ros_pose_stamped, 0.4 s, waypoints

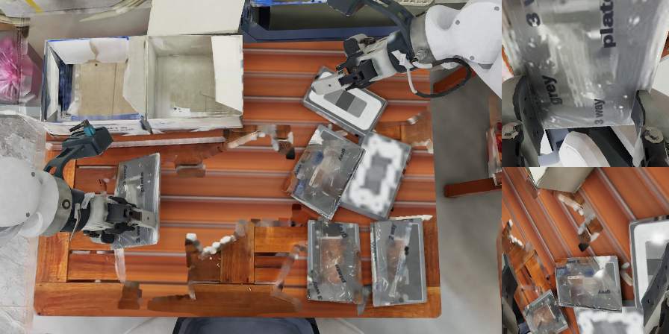R 512 -63 142, -4 72 -70, 69 -48 -53, 99. L 281 206 102, 3 -54 -84, 5 -84 54, 71. Camera 166 31 988, 23 2 -97, 7 -100 0
right_pose: {position: {x: 0.5117, y: -0.0634, z: 0.1422}, orientation: {x: -0.852, y: -0.352, z: -0.128, w: 0.367}}
right_gripper: {position: 0.0989}
left_pose: {position: {x: 0.2807, y: 0.2058, z: 0.1019}, orientation: {x: 0.958, y: 0.028, z: 0.007, w: 0.284}}
left_gripper: {position: 0.0714}

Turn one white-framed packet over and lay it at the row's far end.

right_pose: {position: {x: 0.5206, y: -0.0818, z: 0.1099}, orientation: {x: -0.843, y: -0.474, z: -0.170, w: 0.187}}
right_gripper: {position: 0.0977}
left_pose: {position: {x: 0.2192, y: 0.2767, z: 0.0544}, orientation: {x: 0.996, y: 0.031, z: 0.003, w: 0.085}}
left_gripper: {position: 0.0314}
